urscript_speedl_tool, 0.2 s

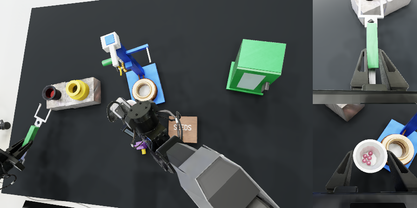R -228 606 103, -61 58 54, 67 1 75, 56. L -613 616 0, 33 56 76, 91 0 -41, 18. Camera 703, -23 96 18, 97 23 0

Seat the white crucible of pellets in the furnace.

speedl(in_tool([0.022, 0.116, 0.013, -0.36, -0.01, 0.25]), a=5) # right
rq_move(213) # right
speedl(in_tool([0.000, 0.000, 0.000, 0.00, 0.00, 0.00]), a=5) # left
rq_move(255) # left
